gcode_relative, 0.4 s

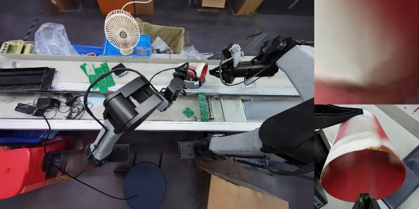R 348 -286 165, 43 58 -69, 72 -68 -12, 8. L 408 -195 98, 83 -56 -1, -26 -37 -89, 73. Camera 63 -1 559, 31 -4 -95, -4 -100 3

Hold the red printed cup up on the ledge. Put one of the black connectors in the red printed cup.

T1 G91 G1 X0.0 Y0.0 Z0.0 A0.0 B0.0 C0.0 S0.0
T2 G91 G1 X-0.1 Y-0.1 Z0.3 A0.0 B0.0 C0.0 S60.5
